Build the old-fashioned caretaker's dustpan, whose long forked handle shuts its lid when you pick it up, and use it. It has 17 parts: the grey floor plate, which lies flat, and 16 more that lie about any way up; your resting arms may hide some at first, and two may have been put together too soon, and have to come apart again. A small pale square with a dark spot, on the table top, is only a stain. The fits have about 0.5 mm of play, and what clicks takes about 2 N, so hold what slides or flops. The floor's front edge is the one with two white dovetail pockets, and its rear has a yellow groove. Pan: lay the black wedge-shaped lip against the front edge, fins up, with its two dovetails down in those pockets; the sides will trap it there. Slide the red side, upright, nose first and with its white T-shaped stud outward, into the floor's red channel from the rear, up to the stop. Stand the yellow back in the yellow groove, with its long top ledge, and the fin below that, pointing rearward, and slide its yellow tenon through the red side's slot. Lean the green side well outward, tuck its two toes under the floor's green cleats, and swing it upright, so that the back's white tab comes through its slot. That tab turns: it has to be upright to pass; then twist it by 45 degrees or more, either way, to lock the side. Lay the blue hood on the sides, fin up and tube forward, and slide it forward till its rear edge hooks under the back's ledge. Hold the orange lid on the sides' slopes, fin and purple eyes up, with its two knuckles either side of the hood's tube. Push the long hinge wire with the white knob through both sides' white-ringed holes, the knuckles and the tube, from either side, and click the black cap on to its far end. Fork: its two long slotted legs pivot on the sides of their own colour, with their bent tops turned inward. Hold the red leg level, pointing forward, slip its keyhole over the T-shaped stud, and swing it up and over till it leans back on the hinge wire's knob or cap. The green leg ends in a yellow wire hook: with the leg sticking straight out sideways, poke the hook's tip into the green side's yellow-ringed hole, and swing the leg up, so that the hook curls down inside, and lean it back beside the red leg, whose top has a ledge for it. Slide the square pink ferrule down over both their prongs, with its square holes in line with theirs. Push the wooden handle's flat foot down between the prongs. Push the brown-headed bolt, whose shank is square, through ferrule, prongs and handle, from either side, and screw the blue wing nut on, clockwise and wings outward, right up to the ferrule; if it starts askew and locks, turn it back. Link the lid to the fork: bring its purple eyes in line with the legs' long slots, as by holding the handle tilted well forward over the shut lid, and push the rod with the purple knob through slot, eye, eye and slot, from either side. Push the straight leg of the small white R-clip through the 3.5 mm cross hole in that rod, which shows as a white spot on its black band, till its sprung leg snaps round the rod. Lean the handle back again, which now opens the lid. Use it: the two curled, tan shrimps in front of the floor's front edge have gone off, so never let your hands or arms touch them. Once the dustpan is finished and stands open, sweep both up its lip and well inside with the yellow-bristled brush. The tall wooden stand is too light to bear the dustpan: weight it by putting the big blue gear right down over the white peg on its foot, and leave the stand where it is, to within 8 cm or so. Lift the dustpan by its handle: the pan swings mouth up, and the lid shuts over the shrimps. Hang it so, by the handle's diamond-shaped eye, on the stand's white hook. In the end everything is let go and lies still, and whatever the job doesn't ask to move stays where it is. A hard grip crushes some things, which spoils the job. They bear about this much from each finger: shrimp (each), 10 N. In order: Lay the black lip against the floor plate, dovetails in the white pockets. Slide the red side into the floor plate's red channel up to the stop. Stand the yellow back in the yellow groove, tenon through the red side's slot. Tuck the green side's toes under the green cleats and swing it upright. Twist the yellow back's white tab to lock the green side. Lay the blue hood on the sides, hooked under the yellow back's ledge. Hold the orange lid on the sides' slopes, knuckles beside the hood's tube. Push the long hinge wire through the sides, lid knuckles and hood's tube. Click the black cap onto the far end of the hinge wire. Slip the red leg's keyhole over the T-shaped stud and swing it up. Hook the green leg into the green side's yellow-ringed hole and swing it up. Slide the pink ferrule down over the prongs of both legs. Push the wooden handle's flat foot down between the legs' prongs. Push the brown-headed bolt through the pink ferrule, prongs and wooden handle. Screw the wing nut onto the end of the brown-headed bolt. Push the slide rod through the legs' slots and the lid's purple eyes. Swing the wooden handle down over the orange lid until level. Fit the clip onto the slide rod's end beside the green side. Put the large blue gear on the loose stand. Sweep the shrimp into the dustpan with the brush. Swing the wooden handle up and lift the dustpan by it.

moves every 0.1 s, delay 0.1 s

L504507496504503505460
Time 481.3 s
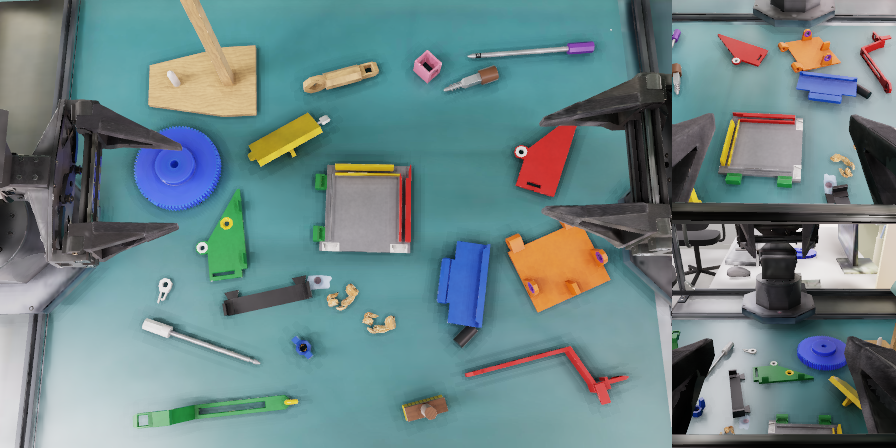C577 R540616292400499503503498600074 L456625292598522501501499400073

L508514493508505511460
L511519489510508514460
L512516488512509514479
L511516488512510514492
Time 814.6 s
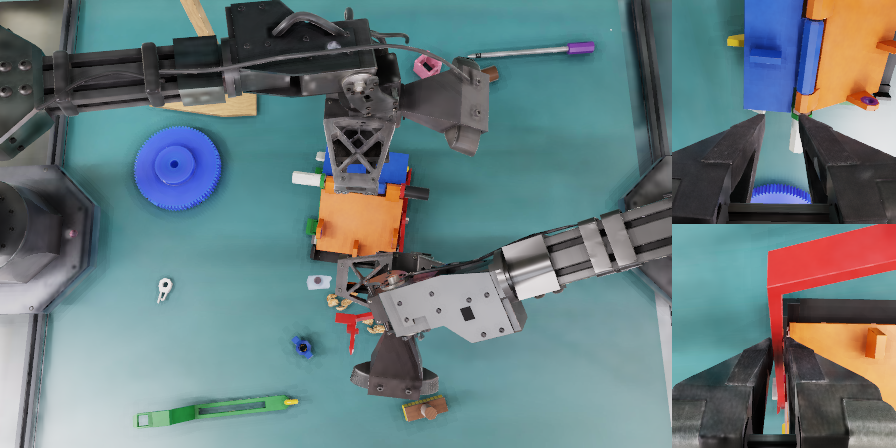C577 R511682281503596529401500511004 L499653311502600498495498400017

R505490503487501502496 L471469493
R504490504487502501496 L470470494
R504490504486502501496 L469471493
R505491505486502501496 L469474494
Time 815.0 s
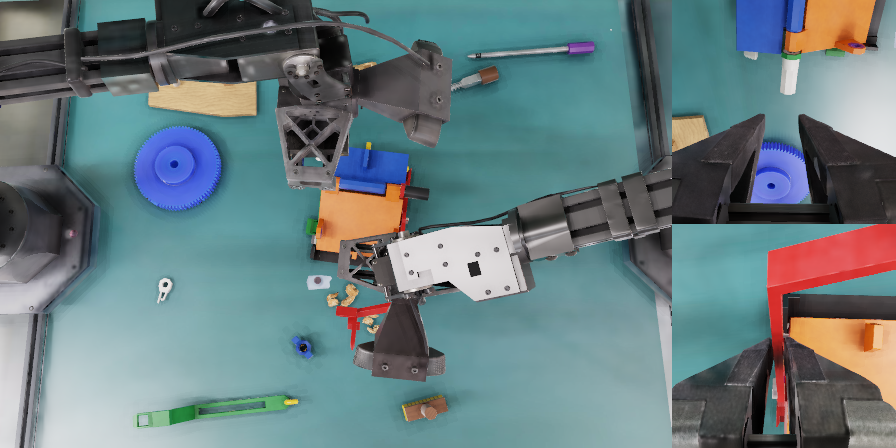C577 R511679282501599513401499510005 L489642309502600498495498400017

R505489505484502502496 L468475493
R506489507482502502496 L467477494
R505488507480502502496 L478486496
R505488508480503502496 L490494497
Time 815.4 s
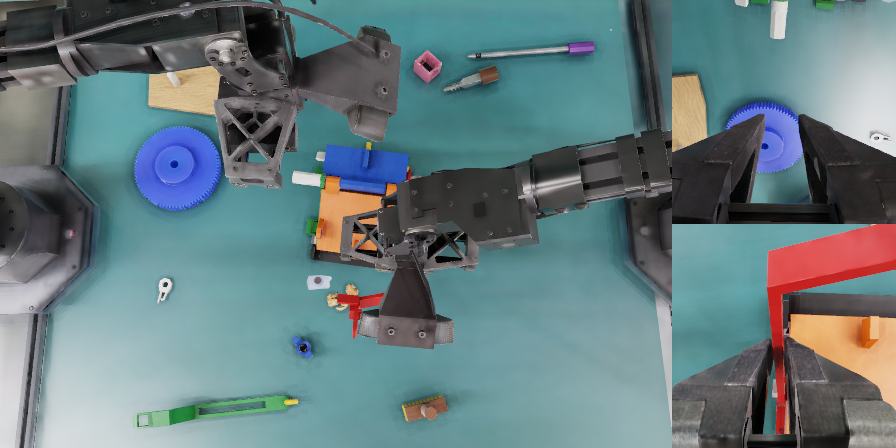C577 R511676284498599490400499509005 L477632307503600498494498400017

R506489508480503501496 L498500498
R507490508479503501496 L499502498
R507490509479502501496
R507491509479503501496
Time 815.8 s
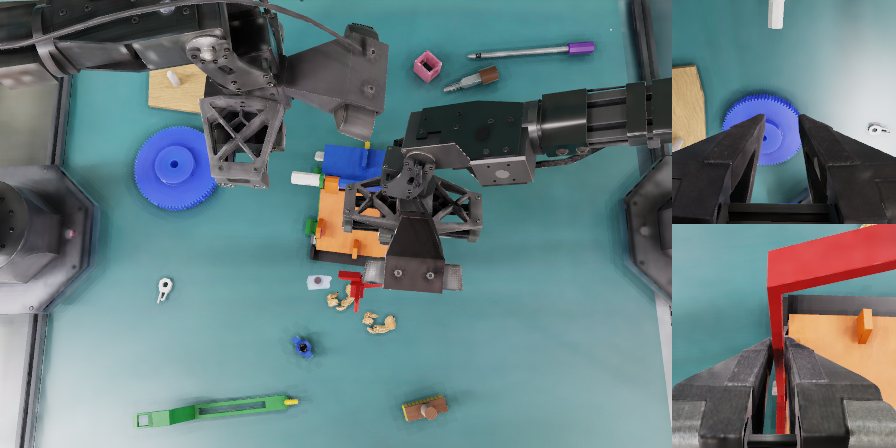C577 R512674286495595469401498510005 L476632307503600498494498400017

R507492508479502501496
R507493507478502500496
R507495506478502499496
R506495505478502499496
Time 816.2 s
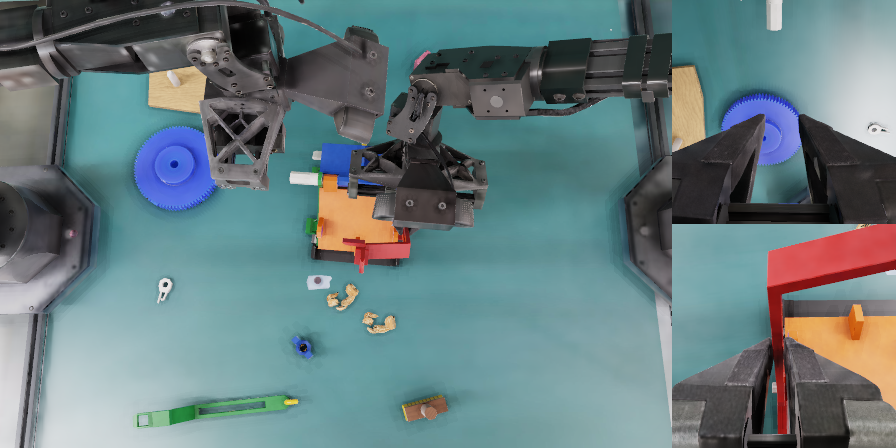C577 R512672291491585448401496511005 L476632307503600498494498400017

R505495505477502500496
R504495506477501500496
R504495507477501500496
R504496506477500500496
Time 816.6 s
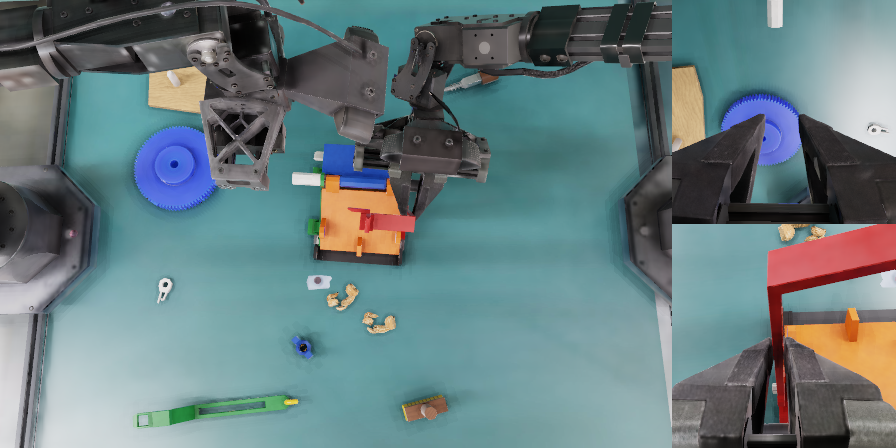C577 R513671294489569429401497512005 L476632307503600498494498400017

R504497507478500500496
R504498507478500500496
R504499504485500499496
R503499503486500499496
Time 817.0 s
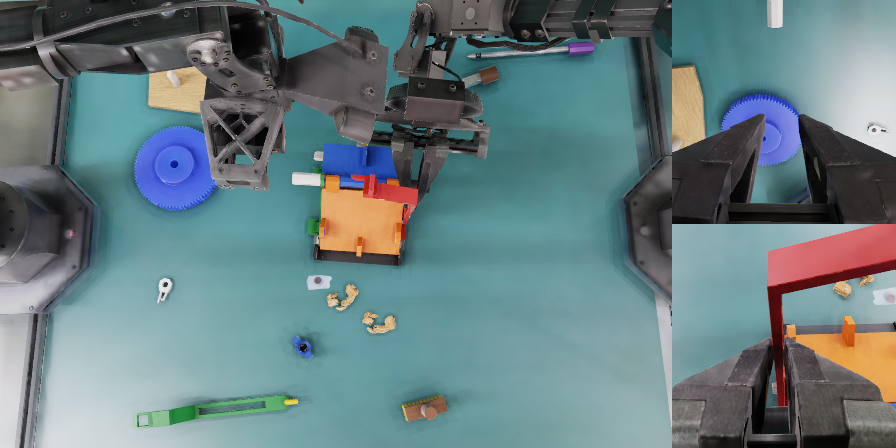C577 R514670297487550415401497513005 L476632307503600498494498400017

R504500503486500499496
R504500504485500499496
R504501504485499499496
R504501504485499500496
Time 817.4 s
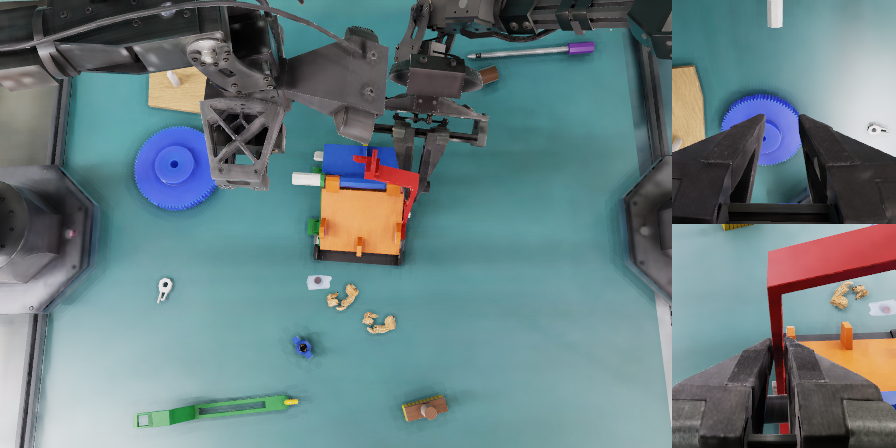C577 R514670300486537408401497514005 L476632307503600498494498400017

R504501503485499500496
R503501501490499499496
R503500499495499498496
R503500497497499498496
